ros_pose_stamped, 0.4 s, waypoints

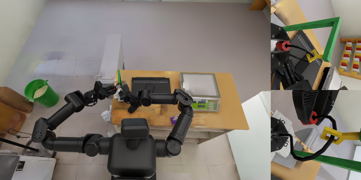R 459 130 141, 58 50 -64, 64 -77 -2, 5. L 453 169 216, 58 -65 -48, -74 -67 1, 22. Camera -115 -23 1255, 48 2 -88, 4 -100 0
right_pose: {position: {x: 0.4588, y: 0.1302, z: 0.1406}, orientation: {x: -0.853, y: -0.303, z: -0.396, w: 0.155}}
right_gripper: {position: 0.0050}
left_pose: {position: {x: 0.4532, y: 0.1688, z: 0.2162}, orientation: {x: 0.788, y: -0.348, z: 0.463, w: 0.209}}
left_gripper: {position: 0.0219}

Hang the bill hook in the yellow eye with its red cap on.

right_pose: {position: {x: 0.4594, y: 0.1280, z: 0.1359}, orientation: {x: -0.855, y: -0.303, z: -0.392, w: 0.151}}
right_gripper: {position: 0.0000}
left_pose: {position: {x: 0.4546, y: 0.1673, z: 0.2141}, orientation: {x: 0.783, y: -0.350, z: 0.470, w: 0.209}}
left_gripper: {position: 0.0108}
